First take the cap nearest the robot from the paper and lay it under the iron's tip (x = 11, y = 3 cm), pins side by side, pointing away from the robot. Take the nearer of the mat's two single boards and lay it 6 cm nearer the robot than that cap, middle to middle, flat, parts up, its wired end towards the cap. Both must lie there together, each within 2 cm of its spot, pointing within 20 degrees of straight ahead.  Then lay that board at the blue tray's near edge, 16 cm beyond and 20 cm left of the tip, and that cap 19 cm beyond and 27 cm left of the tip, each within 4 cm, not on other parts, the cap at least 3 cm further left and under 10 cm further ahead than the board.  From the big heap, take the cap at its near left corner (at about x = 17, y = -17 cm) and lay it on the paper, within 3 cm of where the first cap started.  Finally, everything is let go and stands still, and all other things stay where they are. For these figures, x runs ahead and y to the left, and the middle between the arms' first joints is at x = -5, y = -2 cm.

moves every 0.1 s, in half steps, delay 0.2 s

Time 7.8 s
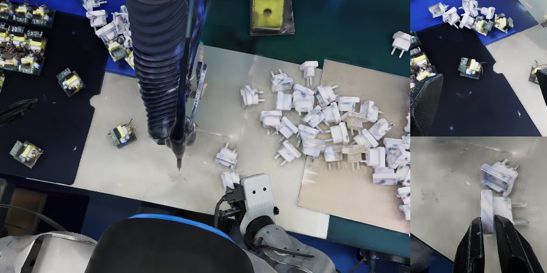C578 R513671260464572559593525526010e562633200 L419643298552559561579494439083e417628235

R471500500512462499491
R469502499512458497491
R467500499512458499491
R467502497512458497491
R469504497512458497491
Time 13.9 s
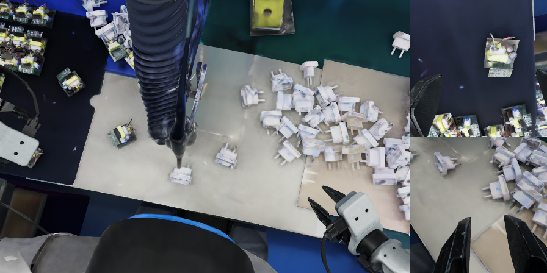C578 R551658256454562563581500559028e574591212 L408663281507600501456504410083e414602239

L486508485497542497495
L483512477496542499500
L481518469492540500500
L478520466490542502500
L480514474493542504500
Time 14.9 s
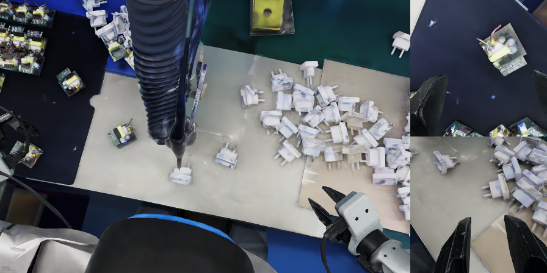C578 R551659256454563563581500559028e574591212 L409665282515599500410513459073e415608247

L482504492502546508500e503462497
L485506495501546506500e504460499
L489508494501546506500
L488510492501544506500
L486508491502546508494
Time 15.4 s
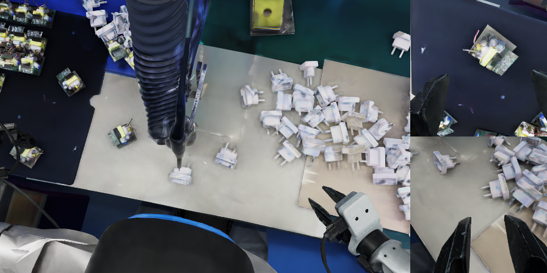C578 R551659256454563563581500559028e574591212 L408666281511599496401510493072e416601247

L487506499505546505494
L488504501506546507500
L488504501506546507500
L488504501506546507500
L485506499506546509500
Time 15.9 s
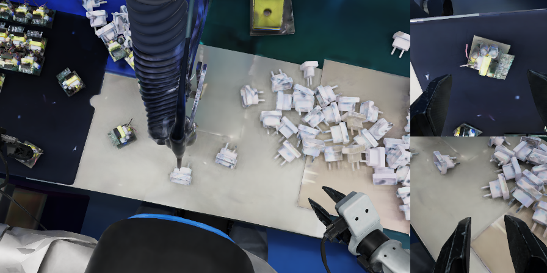C578 R551659256454563563581500559028e574591212 L408667279506600495404507527066e417595246

L487504499504530507500
L487502497501514506500
L487500497
L485498497
L485498497
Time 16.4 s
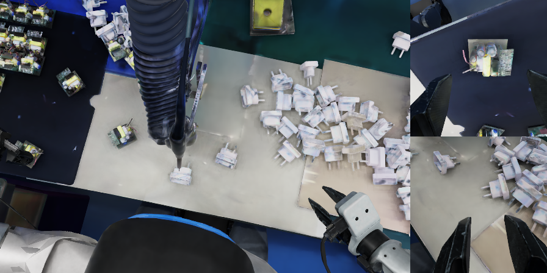C578 R551659256454563563581500559028e574591212 L409668279504600497413505549066e419591247

L485498499
L485498499
L490498500
L496500499
hold
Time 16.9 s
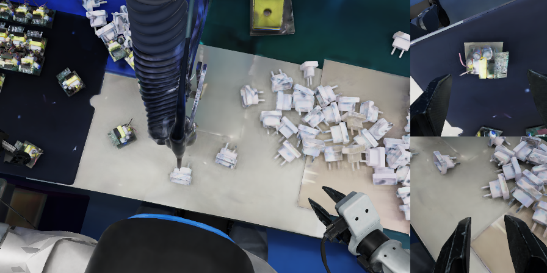C578 R551659256454563563581500559028e574591212 L407668278502600497413503549066e419591247

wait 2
L502506498502498498500
L502512498505498497500
L506524501509498494500
L510534500508498492500
L509542502507498494500
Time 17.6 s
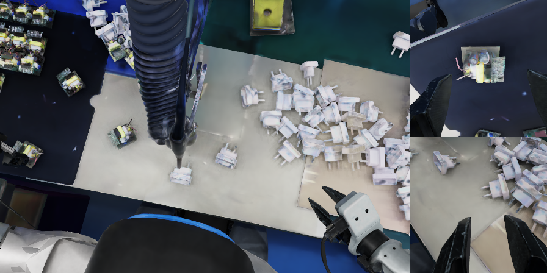C578 R551659256454563563581500558028e574591212 L406669278501600498413502549066e419592247

L507544503
L503528503
L499508506
L499498506500500500492
L503500505502500500492
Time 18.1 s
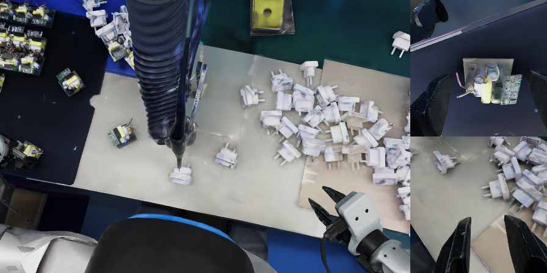C578 R551659256454563563581500558028e574591212 L407677277504600501412503548066e416598246

L505500505502500498484
L507500505502502498484
L507500503502500498484
L505500503502500498484
L504500501500500498492
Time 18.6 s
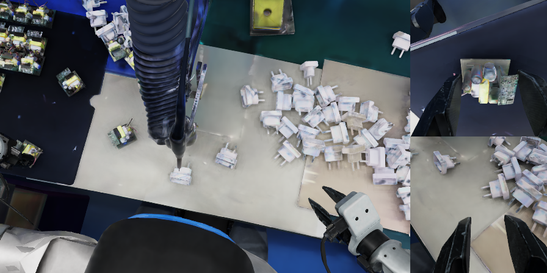C578 R551659256454563563581500558028e574591212 L407677278503600501412502548047e416598246

L502500502500500500492
L502490502500500500492
L502482500
L503462497
L505450497
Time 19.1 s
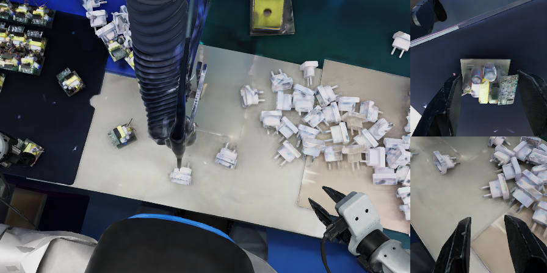C578 R551659256454563563581500558028e574591212 L407676278504600502412502548047e417597246

L507464494
L507490492e512480510
L503502493
hold
L500496510
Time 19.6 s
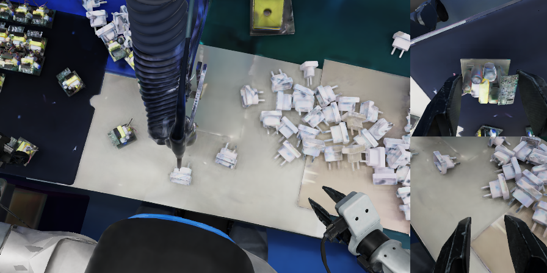C578 R551659256454563563581500558028e574591212 L408669277504600501412503548047e420589247

L495496503
L493498497
L495500497
L499502496
hold
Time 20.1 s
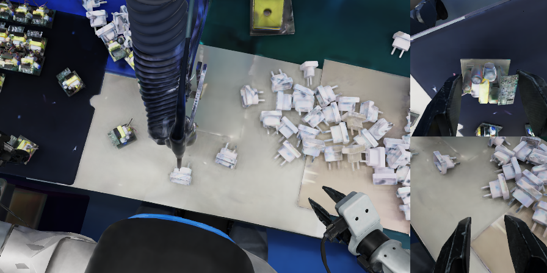C578 R551659256454563563581500558028e574591212 L408669278504600502413502548047e420589248

hold
hold
L508500498498492498506
L516500497495486497500
L529500493491472496500
L541500491486462493500
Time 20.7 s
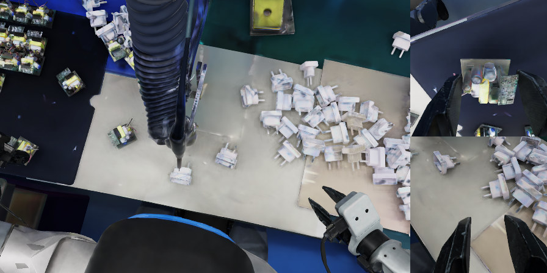C578 R551659256454563563581500558028e574591212 L409669278504600501411503546047e420589248

L549502489484456491500
L551500489484456491500
L548496494486458493500
L550494493486458493500
L548492494486458491500
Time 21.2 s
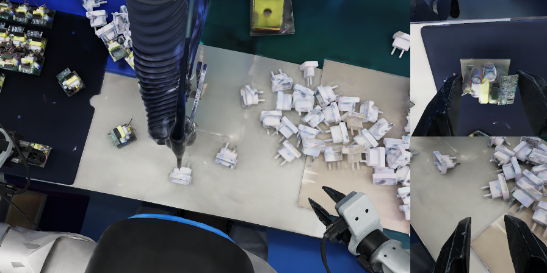C578 R551659256454563563581500558028e574591212 L416670276509599493402510518047e418593247

L549490489484458491500
L549496483479458490500
L556498484481458488500
L559500487482458485500
L557500489482456485500
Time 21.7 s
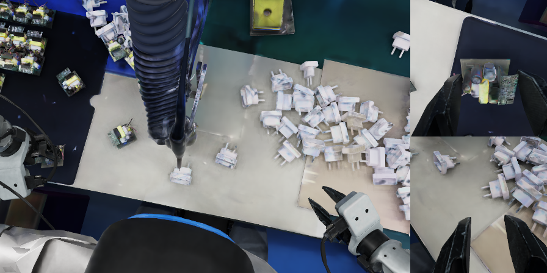C578 R551659256454563563581500558028e574591212 L424669275516598486402514484047e415602246

L560498495484456485500
L558496495484458485500
L558496495482458485500
L560498493482458485500
L560498493483456487500
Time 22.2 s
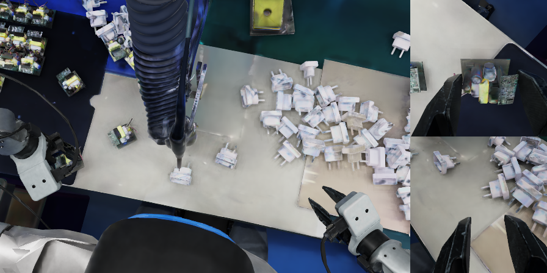C578 R551659256454563563581500558028e574591212 L433670271528594480414516451047e416602246

L560498493485456487500
L560496495485456487500
L561496497484456485500
L561496497484458485500
L560498495484458485500
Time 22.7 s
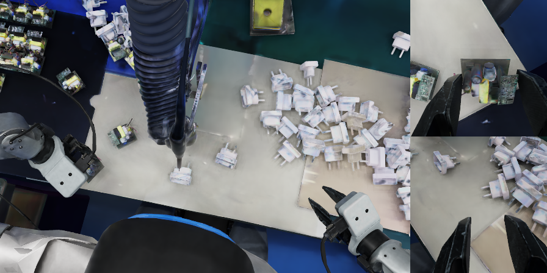C578 R551659256454563563581500558028e574591212 L442671268541589479436512424047e416600246

L560496493483458487500
L561496490483456487500
L571498480485460489500
L581498470485466489500
L566498473490478492500
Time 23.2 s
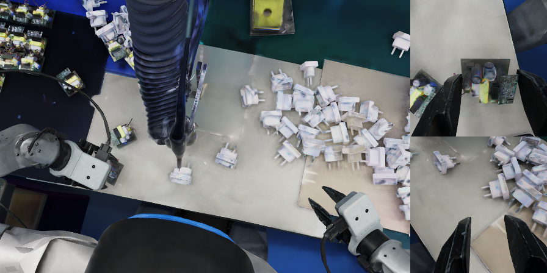C578 R551659256454563563581500558028e574591212 L453672266553583485464506407047e416599245

L562498468494486493500
L569498460497490495500
L563496461497494495500
L564498465498496498500
L564500467498496500500
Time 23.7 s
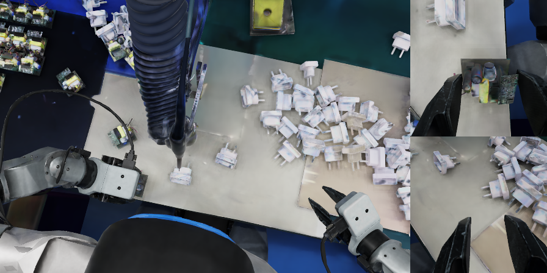C578 R551659256454563563581500558028e574591212 L466673259558581489480501402047e415602245

L551498472
L540504477499500506500
L542504485501502506500
L544502484
L527508482501504506500
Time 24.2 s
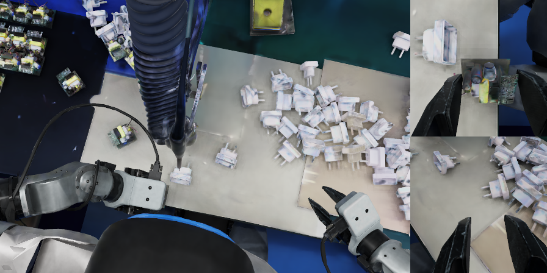C578 R551659256454563563581500558028e574591212 L477674254557582490484499401047e416614246

L526508480499502504500e529496567
L528506471495502503500e530500561
L518508463490502502500
L514510462488504503500
L510510469491504504500
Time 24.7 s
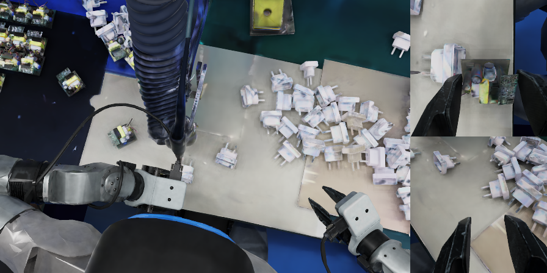C578 R551659256454563563581500558028e574591212 L483676256554584495484505401047e421619257

L509510477495504505500
L510510481497504505500
L507506484497504503500
L503502485
L501500487
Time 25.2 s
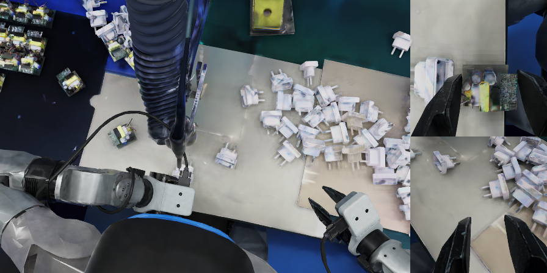C578 R551659256454563563581500558028e574591212 L486678253552585493484502401047e425624260

L501500487
L501498487
L501498487
L501498487
L501498487
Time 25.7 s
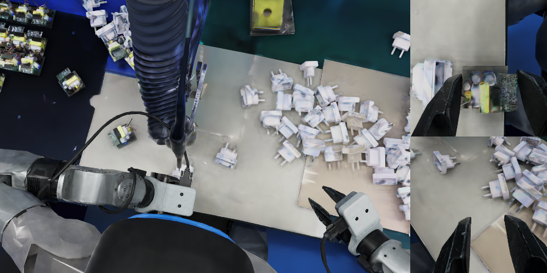C578 R551659256454563563581500558028e574591212 L486678253552585493484502401047e425625260

L502498489
L502498491
L503498497
L504496499
L504496501
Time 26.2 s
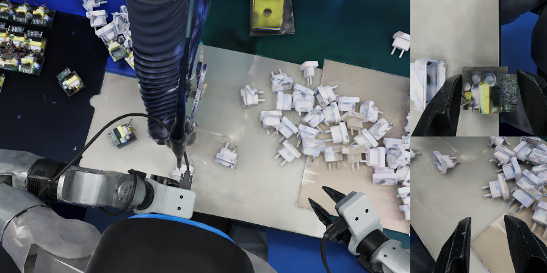C578 R551659256454563563581500558028e574591212 L486678252551586491483500402047e425625260

L504496501
L505498503
L505498505
L503498503
L503498503
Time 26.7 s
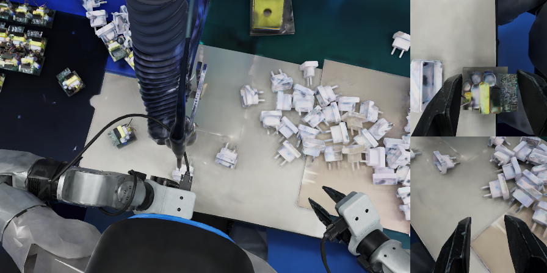C578 R551659256454563563581500558028e574591212 L486678251551586490482499402047e425625260

L501498504
hold
L500498502500500500514
L500500502500500500511
L500500502500500500506
hold
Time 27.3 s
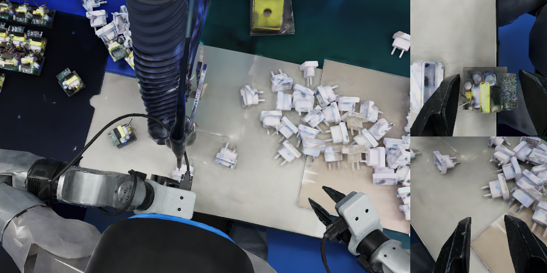C578 R551659256454563563581500558028e574591212 L486678251551585490482499402055e425625260

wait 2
L498496500500500498500
L496492501499500494500
L491480504499500486500
L488468503498500480500
L484462503497502476500
